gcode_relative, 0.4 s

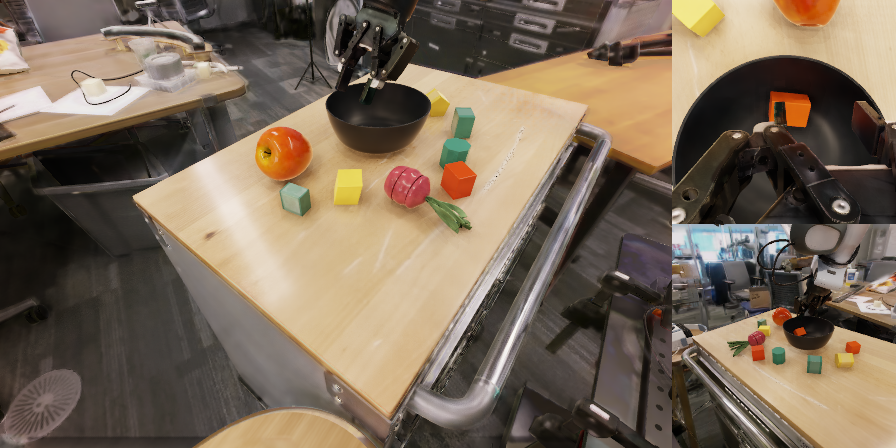R 654 -24 87, 13 45 -88, 98 -18 6, 52. Camera 352 387 299, 46 -54 -70, -78 -63 -3

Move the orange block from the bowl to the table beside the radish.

G91 G1 X-6.2 Y-7.5 Z-19.5 A2.3 B0.4 C-1.1 S52.2
